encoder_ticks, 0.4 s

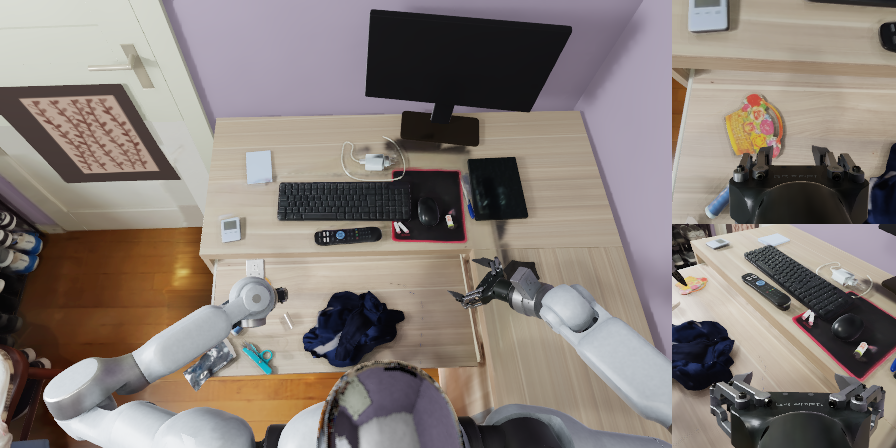R joints -112 9 49 119 51 -19 -20, 409 -268 190, 54 50 -68, 73 -68 8, 102. L joints 36 -30 31 -116 -117 28 -65, 419 216 68, 36 -3 -93, 2 -100 3, 51. Camera -9 42 1314, 46 0 -89, -4 -100 -1
769,2150,2608,3400,2625,1826,1823,102,2457,1704,2398,731,711,2368,1304,51

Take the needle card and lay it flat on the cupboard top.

769,2150,2608,3400,2626,1827,1823,102,2457,1704,2398,731,711,2368,1304,44
